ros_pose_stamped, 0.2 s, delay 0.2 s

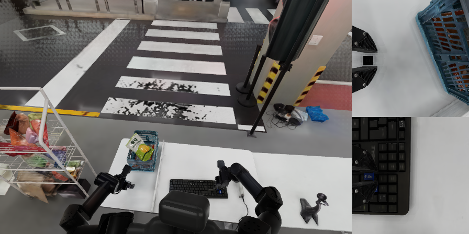R 430 -269 46, 3 1 -100, 5 -100 0, 14. L 418 380 30, 34 -20 -92, -42 -90 3, 24. Camera -101 31 1332, 69 3 -72, 6 -100 2
right_pose: {position: {x: 0.4297, y: -0.2694, z: 0.0457}, orientation: {x: -1.000, y: -0.025, z: -0.017, w: 0.002}}
right_gripper: {position: 0.0144}
left_pose: {position: {x: 0.4176, y: 0.3798, z: 0.0299}, orientation: {x: 0.957, y: -0.210, z: 0.193, w: 0.060}}
left_gripper: {position: 0.0240}

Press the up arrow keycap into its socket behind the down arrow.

right_pose: {position: {x: 0.4311, y: -0.2723, z: 0.0433}, orientation: {x: -1.000, y: -0.023, z: -0.018, w: 0.000}}
right_gripper: {position: 0.0000}
left_pose: {position: {x: 0.4212, y: 0.3756, z: 0.0304}, orientation: {x: 0.963, y: -0.201, z: 0.175, w: 0.038}}
left_gripper: {position: 0.0236}
